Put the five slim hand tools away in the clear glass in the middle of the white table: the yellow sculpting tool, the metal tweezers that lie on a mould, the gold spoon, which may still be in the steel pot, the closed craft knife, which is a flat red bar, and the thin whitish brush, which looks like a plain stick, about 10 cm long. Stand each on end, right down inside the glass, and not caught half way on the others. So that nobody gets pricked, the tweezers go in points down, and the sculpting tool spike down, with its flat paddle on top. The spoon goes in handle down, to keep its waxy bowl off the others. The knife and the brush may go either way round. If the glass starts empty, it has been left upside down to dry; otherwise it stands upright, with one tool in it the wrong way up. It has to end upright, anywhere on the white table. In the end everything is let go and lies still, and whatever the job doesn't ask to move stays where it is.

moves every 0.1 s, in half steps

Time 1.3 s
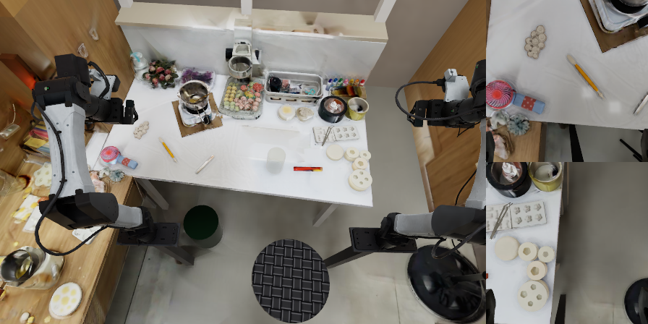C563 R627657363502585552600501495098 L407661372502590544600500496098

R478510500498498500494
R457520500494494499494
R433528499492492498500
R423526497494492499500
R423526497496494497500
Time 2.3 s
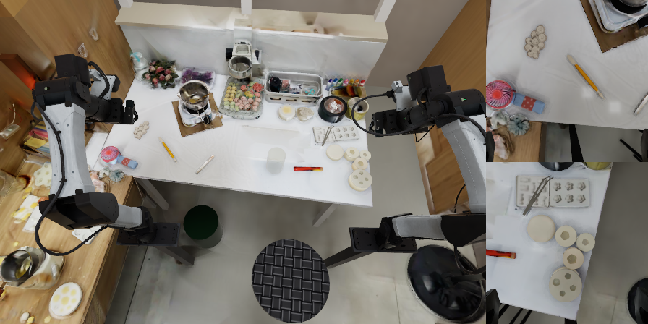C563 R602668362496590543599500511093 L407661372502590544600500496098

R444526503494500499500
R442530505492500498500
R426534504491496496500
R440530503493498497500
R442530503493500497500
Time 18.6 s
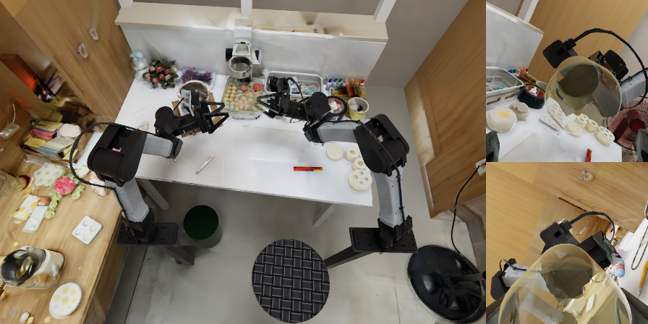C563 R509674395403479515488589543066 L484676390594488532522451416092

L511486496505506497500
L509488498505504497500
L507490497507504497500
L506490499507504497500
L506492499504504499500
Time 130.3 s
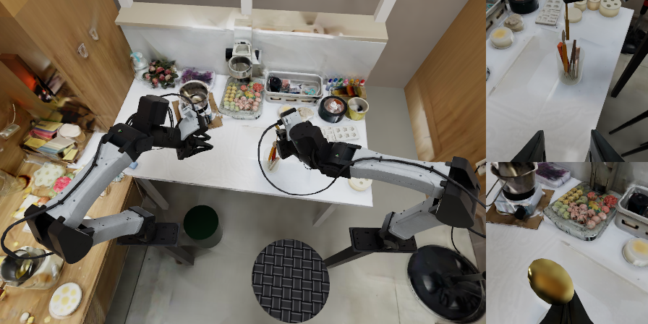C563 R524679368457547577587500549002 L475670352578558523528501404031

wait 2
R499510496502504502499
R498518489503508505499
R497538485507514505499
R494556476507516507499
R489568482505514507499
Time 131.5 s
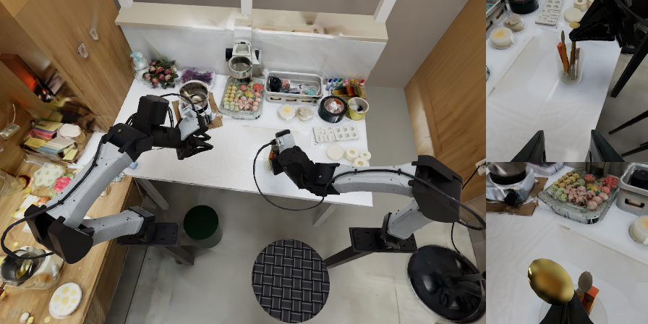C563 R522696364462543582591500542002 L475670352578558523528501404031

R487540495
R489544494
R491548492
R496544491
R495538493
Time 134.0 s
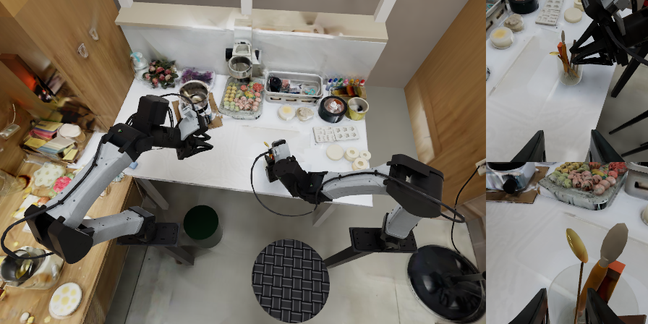C563 R519707363462541583591501541027 L475670352578558523528501404031

hold
hold
hold
hold
hold
hold
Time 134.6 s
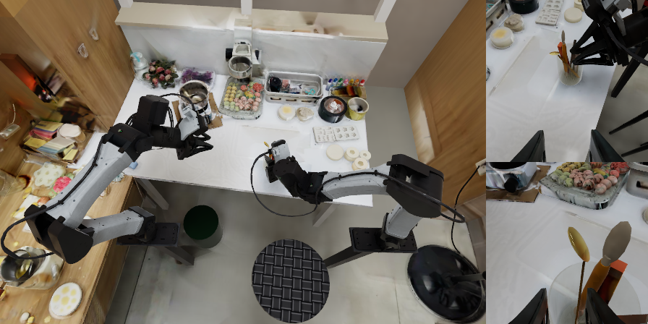C563 R519707363462542582591501542027 L475670353578558523528501404031

hold
R507490485
R514484472
R522468449
R526454432
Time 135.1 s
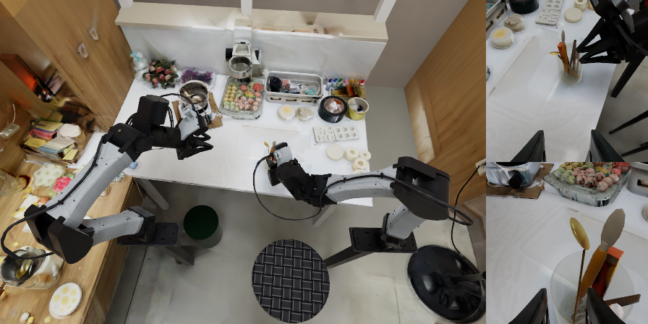C563 R520705358460542581590501544027 L475670353578558523528501404031

R530452430
R533446425500508498500
R534444419499510496500
R532452429499512494500
R527454446499512494500
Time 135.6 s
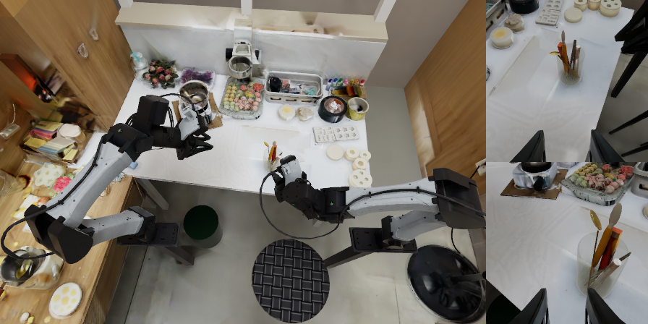C563 R523694341457541580588503547027 L475670353578558523528501404031

R522468480501514496500
R519482496501514496500
R516488503502512498500
R509484504502508500500
R506482503504506501500
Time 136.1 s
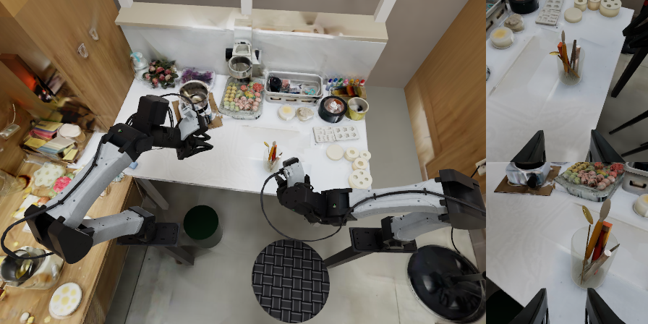C563 R525694339461543581590500543027 L475670353578558523528501404031

R504480503504506503500
R502482502504506503500
R500484502
R502492500
R502498500
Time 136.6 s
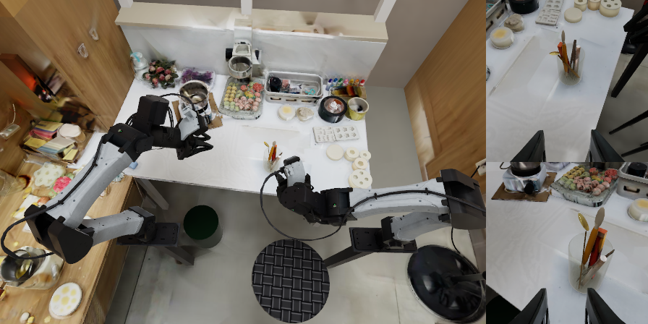C563 R525691339463541583591501541027 L475670353578558523528501404031

hold
hold
hold
hold
hold
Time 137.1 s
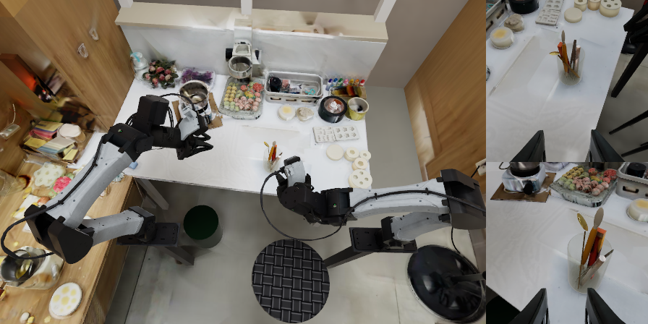C563 R525691339463541583591501541027 L475670353578558523528501404031

hold
hold
hold
hold
hold
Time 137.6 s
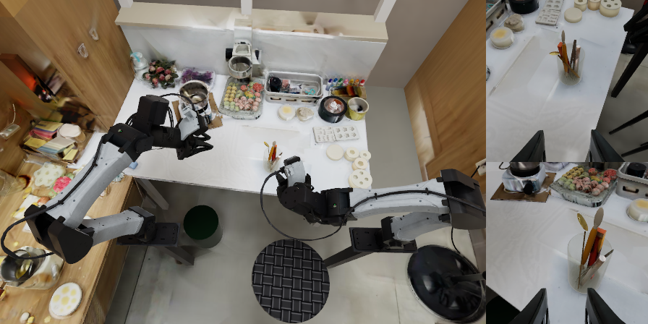C563 R525691339463541583591501541027 L475670353578558523528501404031

hold
hold
hold
hold
hold
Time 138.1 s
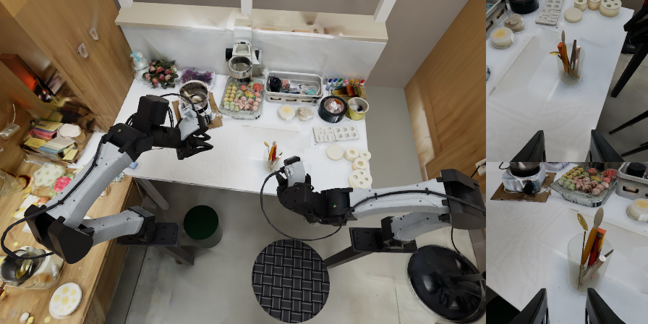C563 R525691339463541583591501541027 L475670353578558523528501404031

done
